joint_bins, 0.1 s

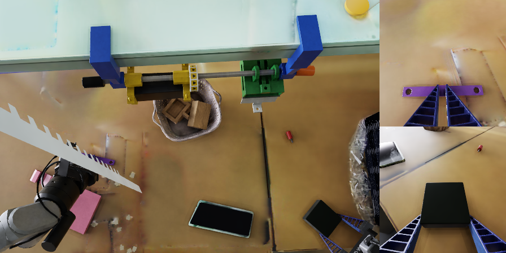R joints -1 -79 75 -63 148 66 106, 167 -424 17, 59 62 -52, 72 -69 0, 77. L joints -49 81 -99 -110 -30 34 -33, 376 319 23, 69 -16 -70, -22 -98 0, 14. Camera 253 2 924, 24 0 -97, 0 -100 0

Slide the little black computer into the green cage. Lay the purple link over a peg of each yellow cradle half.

128 127 128 126 128 127 128 88 128 128 128 129 128 128 128 0
